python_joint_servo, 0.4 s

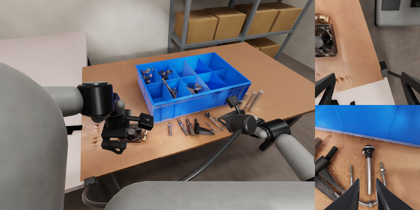R joints 14 44 3 -119 20 37 -26, 528 -244 66, 66 39 -65, 51 -86 0, 22. L joints -54 73 -74 -142 -6 58 -58, 342 179 184, -3 -1 -100, -100 -1 3, 89. Torso joints 640. Base. Camera 63 62 634, 70 -1 -72, 0 -100 1
right.servo_j([0.244, 0.760, 0.050, -2.069, 0.349, 0.637, -0.451])
right.gripper.move(0.022)
left.servo_j([-0.941, 1.276, -1.294, -2.474, -0.097, 1.020, -1.021])
left.gripper.move(0.089)
torso.move(0.640)
base.move(0.000, 0.000, 0.000)

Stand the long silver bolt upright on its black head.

right.servo_j([0.195, 0.699, -0.012, -1.946, 0.289, 0.566, -0.449])
right.gripper.move(0.023)
left.gripper.move(0.090)
